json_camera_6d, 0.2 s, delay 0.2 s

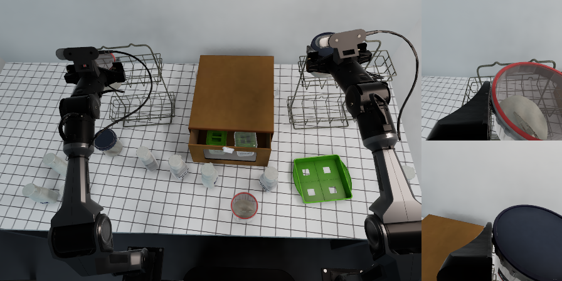R 300 -239 675, -5 -71 71, 98 -16 -9, 84. L -301 -211 721, -11 -66 74, 99 -8 8, 85. Camera 915, -9 -45 -89
{"right": {"position": [0.300, -0.239, 0.675], "rotation": [-0.173, -0.690, -0.703, 0.984, -0.157, -0.088], "gripper": 0.084}, "left": {"position": [-0.301, -0.211, 0.721], "rotation": [-0.007, -0.744, -0.668, 0.994, -0.078, 0.076], "gripper": 0.085}}

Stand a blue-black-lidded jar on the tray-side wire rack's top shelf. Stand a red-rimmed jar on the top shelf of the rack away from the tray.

{"right": {"position": [0.307, -0.248, 0.671], "rotation": [-0.159, -0.680, -0.716, 0.986, -0.140, -0.087], "gripper": 0.044}, "left": {"position": [-0.302, -0.211, 0.718], "rotation": [-0.006, -0.740, -0.672, 0.994, -0.079, 0.078], "gripper": 0.044}}
